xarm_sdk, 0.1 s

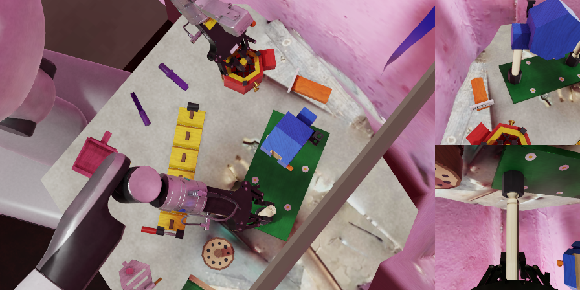R 511 -87 144, 84 14 -52, -16 99 0, 18. L 391 187 78, 67 -27 -69, -39 -92 -1, 13. Camera 459 -202 1343, -5 17 -98, 96 29 0
right.set_servo_cartesian([511.1, -87.0, 144.0, 180.0, 58.5, -170.7])
right.set_gripper_position(223)
left.set_servo_cartesian([390.6, 186.7, 78.2, -179.0, -46.4, -23.7])
left.set_gripper_position(154)

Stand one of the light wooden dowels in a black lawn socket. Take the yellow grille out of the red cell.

right.set_servo_cartesian([509.2, -87.8, 130.8, 180.1, 57.5, -170.4])
right.set_gripper_position(0)
left.set_servo_cartesian([390.6, 186.7, 78.2, -179.0, -46.4, -23.6])
left.set_gripper_position(0)
